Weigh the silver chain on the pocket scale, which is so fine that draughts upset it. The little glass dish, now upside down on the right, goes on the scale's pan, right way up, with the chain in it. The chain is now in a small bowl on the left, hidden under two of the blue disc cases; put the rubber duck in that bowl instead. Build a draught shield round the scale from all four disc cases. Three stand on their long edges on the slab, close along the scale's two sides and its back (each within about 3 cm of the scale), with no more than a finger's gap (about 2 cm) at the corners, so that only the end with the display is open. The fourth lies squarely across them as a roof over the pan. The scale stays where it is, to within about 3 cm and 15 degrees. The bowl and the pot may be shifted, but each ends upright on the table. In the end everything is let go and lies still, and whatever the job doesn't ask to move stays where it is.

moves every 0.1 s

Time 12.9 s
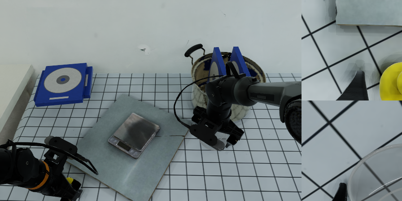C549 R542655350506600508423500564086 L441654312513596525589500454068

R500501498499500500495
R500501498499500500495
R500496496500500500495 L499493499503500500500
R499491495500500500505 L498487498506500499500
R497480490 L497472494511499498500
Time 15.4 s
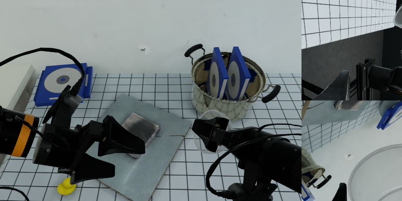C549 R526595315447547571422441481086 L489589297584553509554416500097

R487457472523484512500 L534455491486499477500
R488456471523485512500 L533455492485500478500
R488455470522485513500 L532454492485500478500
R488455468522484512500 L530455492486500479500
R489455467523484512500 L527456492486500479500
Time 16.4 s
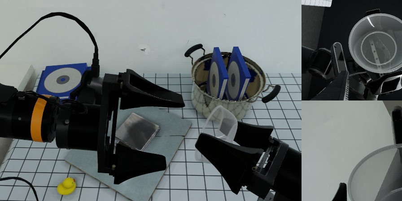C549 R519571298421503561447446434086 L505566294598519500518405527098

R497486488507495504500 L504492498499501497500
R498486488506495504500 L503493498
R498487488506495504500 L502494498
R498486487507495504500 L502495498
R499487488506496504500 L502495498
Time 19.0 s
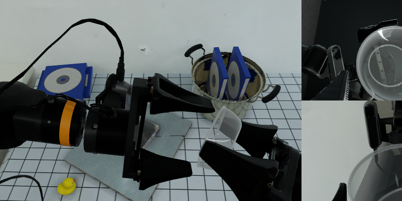C549 R518566293417493556455450426086 L514566291599517497517405527098

L512503507500497500500
L510503506
L507503505
L507503505
L507502506
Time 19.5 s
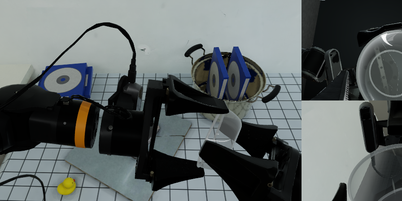C549 R518566293417493556455450426086 L518567291599516498516405528098

L507502506
L505502505
L504502505
L502502505500498501495
L501502505500498501495
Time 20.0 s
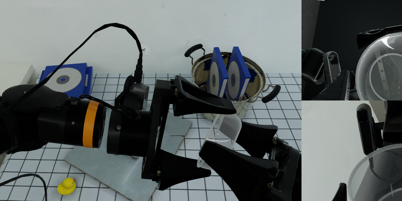C549 R518566293417493556455450426086 L520567292599516498516405528096

L500502505500498501490
L500502505500498501490
L500502505500498501490
L500502504500498501490
L500502503500498501495
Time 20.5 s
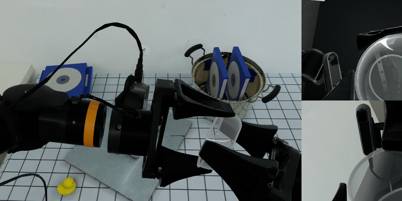C549 R518566293417493556455450426086 L520567292599516498516405528086

L500502503500498501495
L500501502500499501495
L499501502500499500505
hold
hold
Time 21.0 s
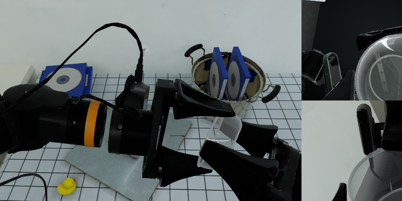C549 R518566293417493556455449427086 L520567292599516498516405528086

R499499499501500499515
R499499499501500499515
R500500500500500500510
R501500502 L500499496
R501500502 L500499495
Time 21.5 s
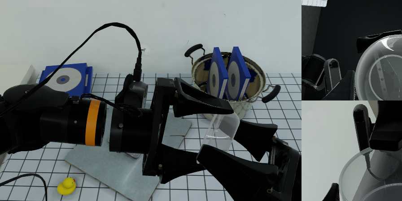C549 R518566293417493555455450426099 L520568294598517501516405527086

L500499496
L496499499
L492498502
R502500503498502501500 L484501508501501501500
R503501506496502502500 L478504513503501503500
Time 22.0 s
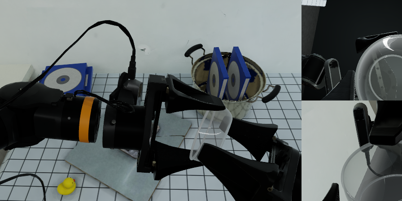C549 R518566293417493556455449427099 L517568296599517501516405528086

R506502512490505505500 L477514518507501509500
R509503518484507508500 L479521520510502513500
R511504521481508511500 L482528524512502517500
R514506525478509512500 L484532526514502519500
R509507518484507508500 L490523518510501514500
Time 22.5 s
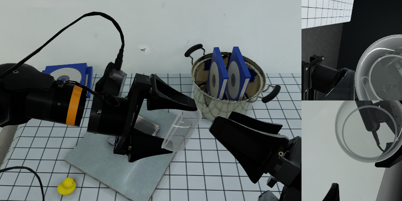C549 R523566299424493564457430442099 L509578304594534502534407515086

R509508519484507508500 L490523518511501514500
R510510520483507508500 L489526523513500516500
R512510524479509512500 L487531530515500519500
R513511526478510513500 L486534534516500521500
R512512526478510512500 L485535535517500521500
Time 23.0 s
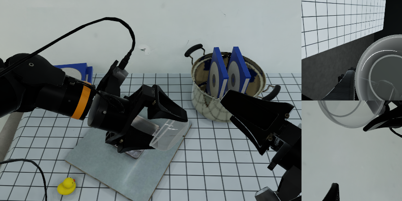C549 R527568307432499573464414464099 L505590311584554505554416500086

R513512526477510513500 L485534535517501521500
R513512526477510514500 L485533536518501521500
R512513525478510514500 L485532536518501521500
R508511517485507509500 L491521526513501515500
R508511517485507508500 L491520527513501514500
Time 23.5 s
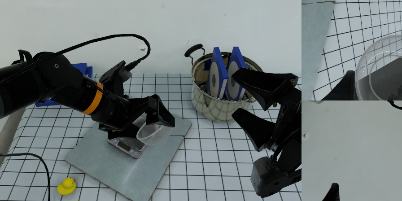C549 R532571315440507580478403491099 L499603322568572514574434483086

R509512520483509510500 L490522529514501515500
R507510517486507509500 L492517525512500512500
R508512517485508509500 L490519528513501513500
R509512519484509511500 L489521530514501515500
R508511516486508509500 L492515526512501512500
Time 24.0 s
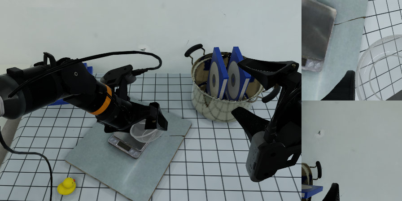C549 R535574322447514584491401511099 L494614330554582522583453472086

R508511517485508510500 L491517529513501513500
R508513519484509511500 L490519532515502514500
R507511515487508509500 L493514528514501511500
R507512515487508508495 L492516530514502511500
R508513517485509510495 L490518533515503512500
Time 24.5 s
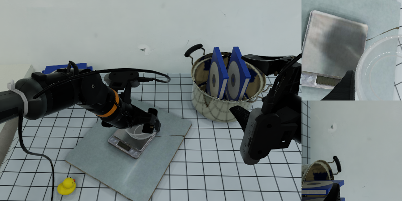C549 R538577328454522586506404528097 L490623339540586531589472463086

R507512515486508509494 L492516529513502510500
R507513516486509510491 L491517531514503511500
R507514517486510510493 L491518533515504511500
R506513515488509508500 L494515529513504509500
R507514516486510511494 L496518526512505508500
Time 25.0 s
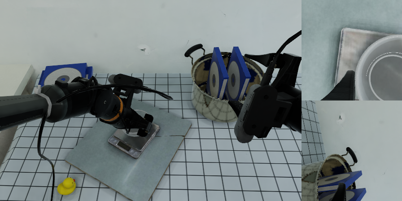C549 R540581334460530587521411540088 L485633347528587540589492456086

R508516518484512513495 L497521523511504506500
R508518521482514515492 L500520518508503503500
R508520521482514514494 L502518512506502501500
R508521521482515515491 L503510508504501499500
R508521520482516515494 L504504507504500498500
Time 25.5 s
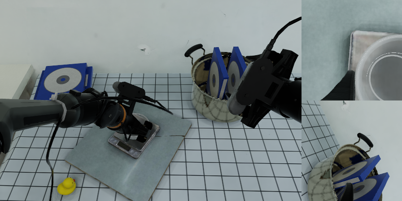C549 R543587342469542585547428552074 L484642351524586544588500452086

R507521520483517515492 L504499507504500498500
R506521520483517515494 L503498506503500498500
R505522519484518515491 L503498505503500498500
R505523519485518515494 L503498505503500498500
R505523519486518513492 L503498504503500498500
